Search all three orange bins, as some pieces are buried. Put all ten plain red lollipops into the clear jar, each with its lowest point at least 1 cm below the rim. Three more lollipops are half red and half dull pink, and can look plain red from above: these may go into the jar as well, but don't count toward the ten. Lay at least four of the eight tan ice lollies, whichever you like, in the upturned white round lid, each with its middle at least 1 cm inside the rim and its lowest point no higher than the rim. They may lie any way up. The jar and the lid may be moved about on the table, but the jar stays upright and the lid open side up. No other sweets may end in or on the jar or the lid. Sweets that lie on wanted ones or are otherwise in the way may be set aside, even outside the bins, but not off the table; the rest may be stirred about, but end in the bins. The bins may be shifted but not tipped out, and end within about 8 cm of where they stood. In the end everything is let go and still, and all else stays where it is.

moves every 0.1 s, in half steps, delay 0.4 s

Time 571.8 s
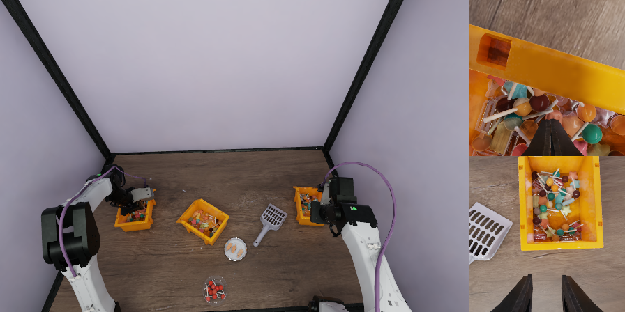C549 R575677338506588547599499489021 L405714361526595517541505409000

L499488488481524513500
L496488494481522513500
L494488506489516511500
L494494496492508508500
L492498492494504506500
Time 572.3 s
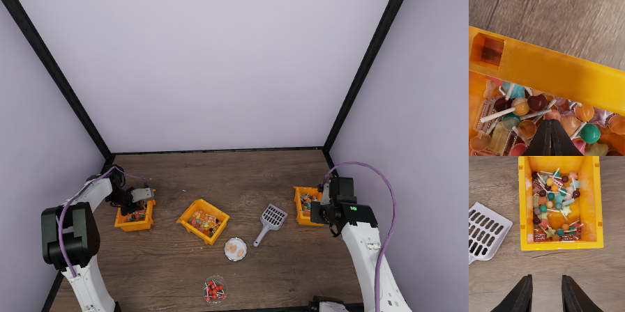C549 R575677338506588547599499489021 L405714360526596513539501408000

L492502496496502506500
L492504498498502506500
L492506498498502506500
L492510496496502508500
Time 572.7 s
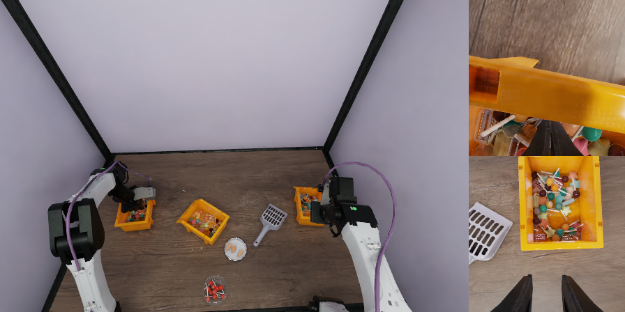C549 R575677338506588547599499489021 L405714361525597507533498406000

L492508496496502508500
L492508496496500506500
L490508495496500506500
L492508496496500506500
L492508496496500506500
L492508496496500506500
L492508496496500506500
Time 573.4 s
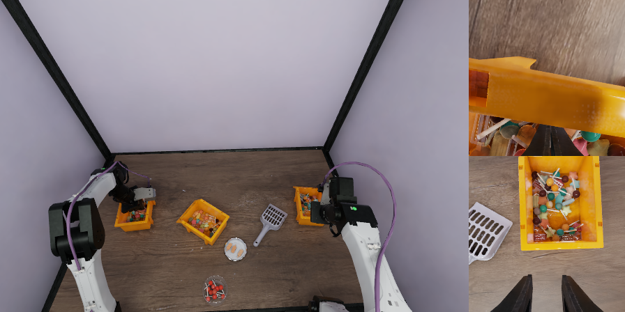C549 R575677338506588547599499489021 L405714361524597507532498405000

L490508495496500506500
L492508496496500506500
L492506496496500506500
L494506492
L495506486
L495506482
L495506476
L496506472
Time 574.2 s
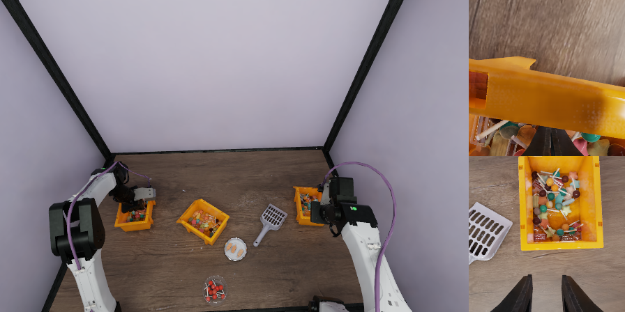C549 R575677338506588547599499489021 L405714361524597506532498405000

L496506468
L498502468
L500502462
L500502462494500502500
L500502464492500502500
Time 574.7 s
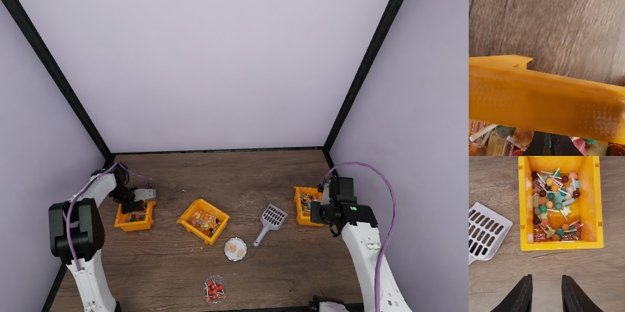C549 R575677338506588547599499489021 L405715360523597507532499405000

L500502468492500502500
L500502470490500501500
L500502470490500501500
L500502470490500501500
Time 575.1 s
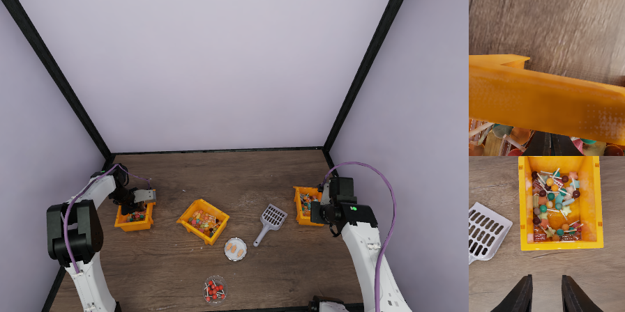C549 R575677338506588547599499489021 L405715359523597509532501405000

L500502470490500501500
L500502470490500501500
L500502466492500502500
L500502464492500502500
L500502462492500502500
L500502464492500502500
L502502468492500502500
L500502470492500502500
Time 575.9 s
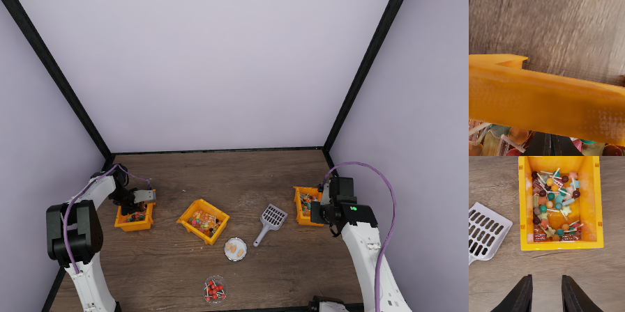C549 R575677338506588547599499489021 L406715358523597509532501405000

L500502472492500502500
L499502474492500502500
L499502474492500502500
L499502474492500502500
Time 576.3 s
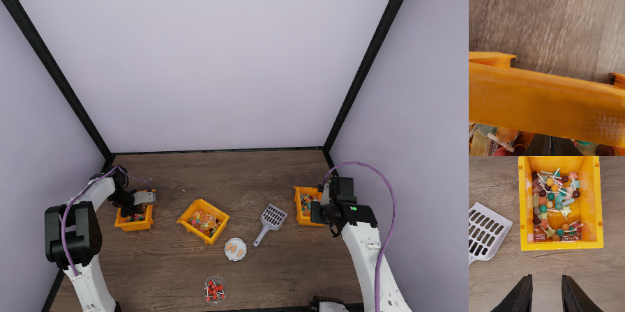C549 R575677338506588547599499489021 L406715357523597508532500405000

L499502474492500502500
L499502474492500502500
L499502474492500502500
L499502474492500502500
L499502484492500502500
L498500494492500502500
L498500494492500502500
L496500502494500502500
L494500508
L493500512
L493500518
L493500524
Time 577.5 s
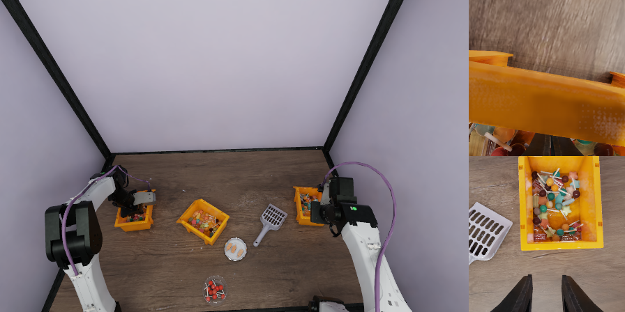C549 R575677338506588547599499489021 L406715357523597506532498405000

L493500524
L493500526
L492500528
L493500526506500502500
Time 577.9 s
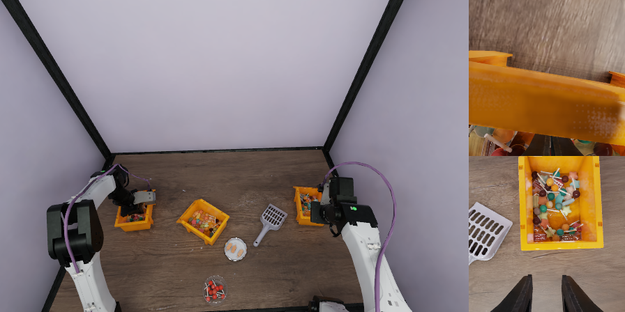C549 R575677338506588547599499489021 L406715357524597503532495405000

L493500526506500502500
L493500520506500502500
L493500520506500504500
L493500520506500504500
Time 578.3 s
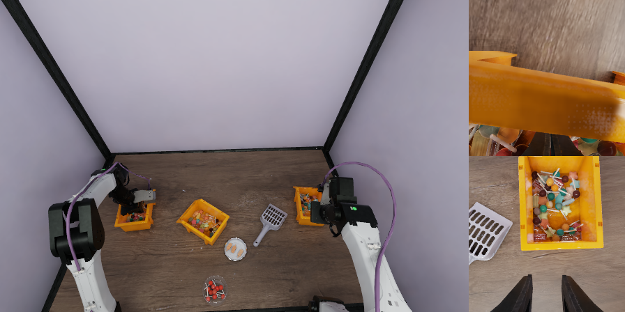C549 R575677338506588547599499489021 L405715358523597502532494405000

L493500520506500504500
L493500520506500502500
L493500520508500502500
L493500520508500502500
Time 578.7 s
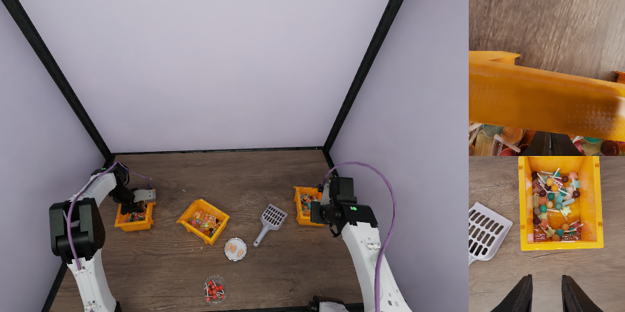C549 R575677338506588547599499489021 L405715358523597502532494405000

L493500520508500502500
L493502520508500502500
L493502520508500502500
L495500520508500502500
L495500518508500502500
L495500518506500502500
L493500518506500502500
L493500522508500502500
L493500526508500502500
L495500526508500502500
L495500526508500502500
L493502524508500502500
L493502522508500502500
L493490516508500502500
L496480508510500503500
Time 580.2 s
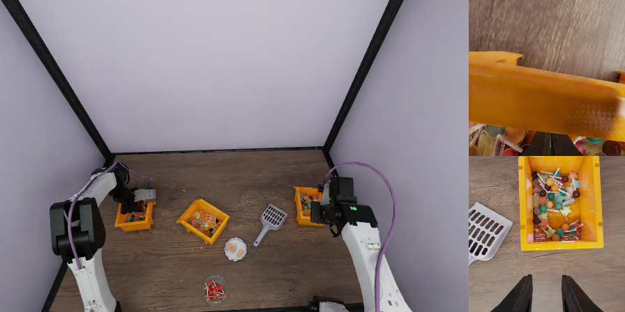C549 R575677338506588547599499490021 L405715359523597502532494405000

L496464504510500503500
L498450500510500503500
L496440500510500503520
L494432498510500503520
L496434502510500503516
L496438508512500501500
L495444514514500501500
L495446516516500501500
L495448518516500501500
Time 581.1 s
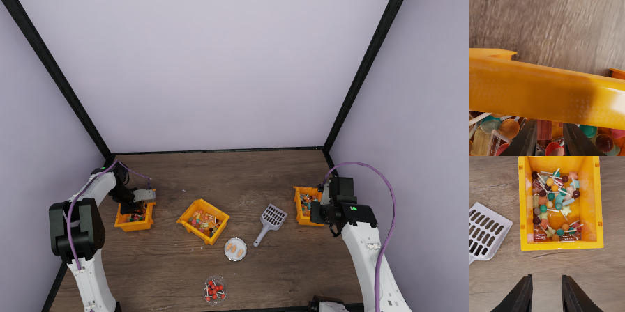C549 R575677338506588547599499490021 L405713357523597499532492405019

L495448518516500501500
L495448518516500501500
L495448518516500501500
L495448520516500501500
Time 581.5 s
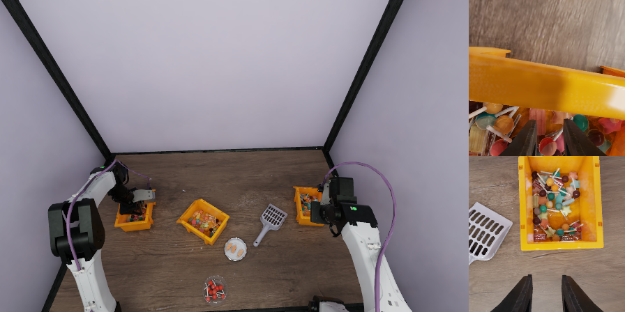C549 R575677338506588547599499490021 L405713356523597498531491405019

L495452518516498501500
L495464514512498501500
L498482506506498500500
L498492504
L498492504
L498494504
